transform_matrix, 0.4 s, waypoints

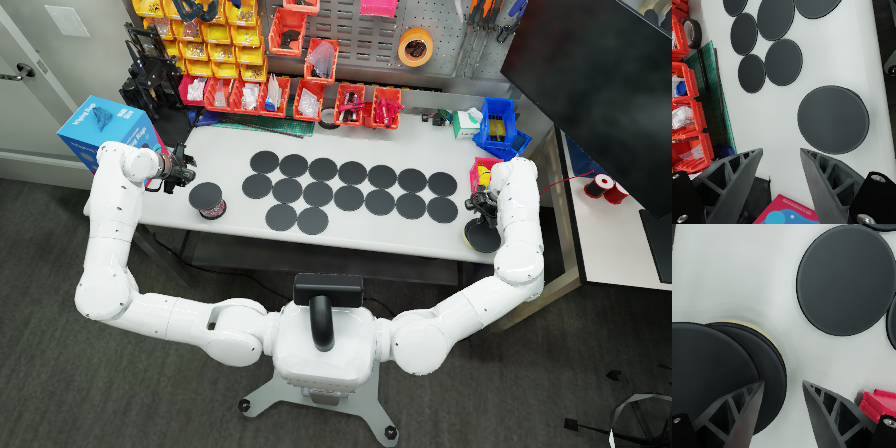R 485 -490 57, 9 1 -100, 97 20 9, 32. L 495 448 222, 50 -17 -85, -80 27 -53, 32. Camera -194 -13 1202, 48 1 -88, 5 -100 2
right matrix: -0.204 0.975 0.093 0.485 0.979 0.204 0.009 -0.490 -0.010 0.093 -0.996 0.057; gripper: 0.032
left matrix: -0.317 -0.803 0.505 0.495 -0.948 0.268 -0.170 0.448 0.002 -0.533 -0.846 0.222; gripper: 0.032

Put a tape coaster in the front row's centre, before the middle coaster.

right matrix: -0.199 0.942 0.270 0.456 0.980 0.193 0.049 -0.495 -0.006 0.275 -0.962 0.075
left matrix: -0.317 -0.803 0.504 0.495 -0.948 0.268 -0.170 0.448 0.001 -0.532 -0.847 0.221
